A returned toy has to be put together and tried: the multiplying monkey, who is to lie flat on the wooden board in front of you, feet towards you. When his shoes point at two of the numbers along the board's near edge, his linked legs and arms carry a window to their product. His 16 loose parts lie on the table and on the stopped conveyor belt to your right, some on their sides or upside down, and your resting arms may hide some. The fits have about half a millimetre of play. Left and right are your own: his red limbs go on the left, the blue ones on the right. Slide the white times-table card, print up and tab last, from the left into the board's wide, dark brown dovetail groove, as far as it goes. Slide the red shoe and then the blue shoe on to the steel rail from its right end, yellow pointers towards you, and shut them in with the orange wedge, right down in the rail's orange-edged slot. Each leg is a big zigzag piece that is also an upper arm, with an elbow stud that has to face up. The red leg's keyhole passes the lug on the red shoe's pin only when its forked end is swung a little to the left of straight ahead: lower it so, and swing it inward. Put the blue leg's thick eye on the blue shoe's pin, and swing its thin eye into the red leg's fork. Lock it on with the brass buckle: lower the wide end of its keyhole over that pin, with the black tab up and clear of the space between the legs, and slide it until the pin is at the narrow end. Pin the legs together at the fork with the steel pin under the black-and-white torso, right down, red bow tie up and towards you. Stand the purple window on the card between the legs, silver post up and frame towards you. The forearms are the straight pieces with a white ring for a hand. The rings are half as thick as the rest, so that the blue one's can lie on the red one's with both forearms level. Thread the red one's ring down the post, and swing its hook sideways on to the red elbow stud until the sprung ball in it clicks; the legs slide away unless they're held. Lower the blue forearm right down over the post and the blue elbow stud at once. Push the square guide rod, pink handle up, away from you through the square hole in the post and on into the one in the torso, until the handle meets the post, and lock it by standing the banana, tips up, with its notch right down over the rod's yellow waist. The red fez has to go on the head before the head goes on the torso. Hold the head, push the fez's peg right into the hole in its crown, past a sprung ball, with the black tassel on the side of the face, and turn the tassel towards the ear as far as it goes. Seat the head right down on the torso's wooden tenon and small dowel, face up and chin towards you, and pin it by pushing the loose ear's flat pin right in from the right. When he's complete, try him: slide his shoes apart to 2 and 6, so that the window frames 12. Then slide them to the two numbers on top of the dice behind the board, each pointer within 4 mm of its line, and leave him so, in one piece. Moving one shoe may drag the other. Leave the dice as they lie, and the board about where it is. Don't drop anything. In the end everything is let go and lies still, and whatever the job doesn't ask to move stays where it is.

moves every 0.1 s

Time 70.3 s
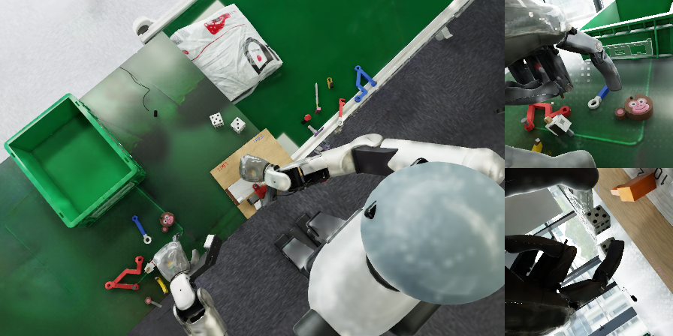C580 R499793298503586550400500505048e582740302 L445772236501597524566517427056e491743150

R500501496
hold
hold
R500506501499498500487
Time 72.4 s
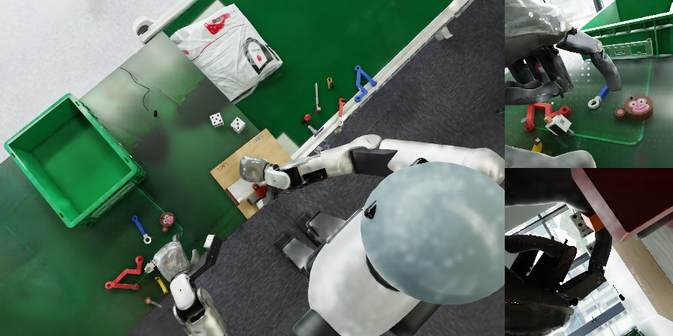C580 R499799299501586550400502499011e582740302 L445772236501597524566517427056e491743150

R499477503
R499486503
R499495503
R500499503
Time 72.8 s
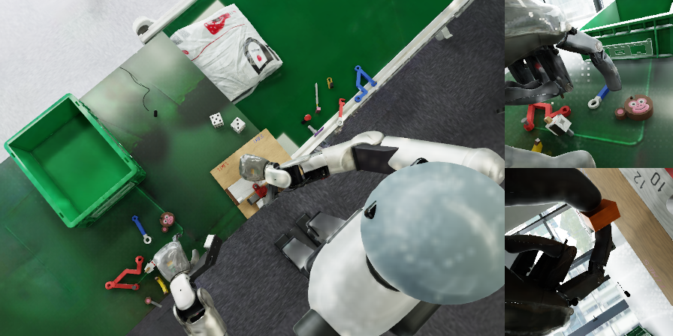C580 R499795300501586550400501499011e583740304 L445772236501597524566517427056e491743150

R499499502
R499498502
R499498501
hold
hold
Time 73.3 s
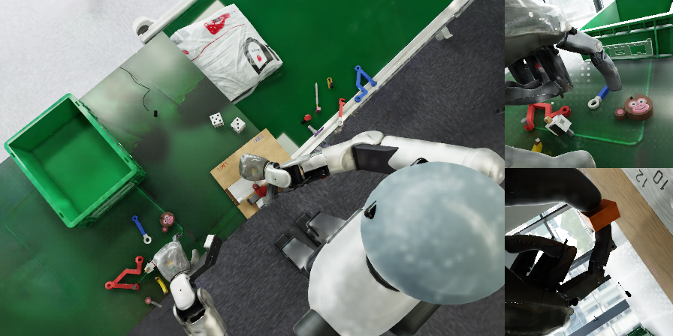C580 R499794300500586550400501499011e583740305 L445772236501597524566517427056e491743150

hold
R505484501494503503493
R510468501487506506493
R513472503485507508493
R514481502486507507493
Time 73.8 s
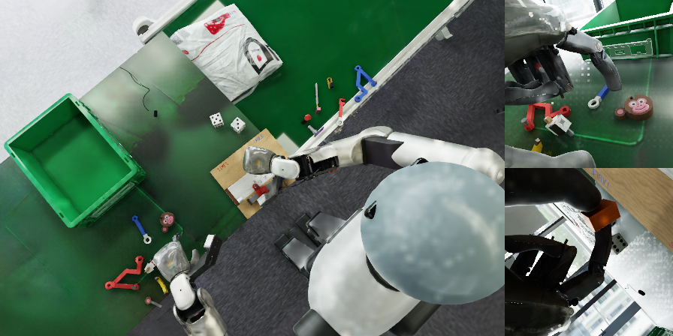C580 R501783300495594535401492508011e590742309 L445772236501597524566517427056e491743150

R515492501486507506493
R514498501485507507493
R515503500485507507493
R515504500485507507493
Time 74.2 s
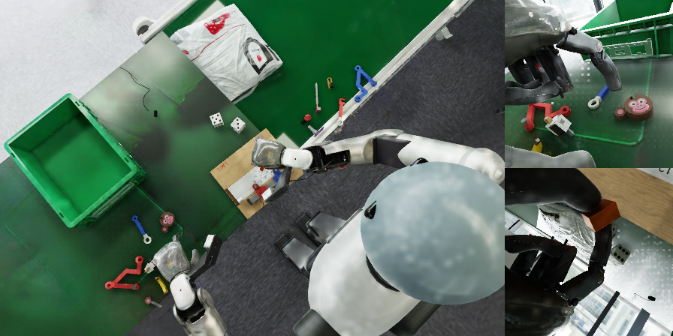C580 R506780300487598515403484520011e600747308 L445772236501597524566517427056e491743150

R515504499485507507493
R515504500485507507493e526514484
R515504499485507507493e525514482
R516505497484507506493
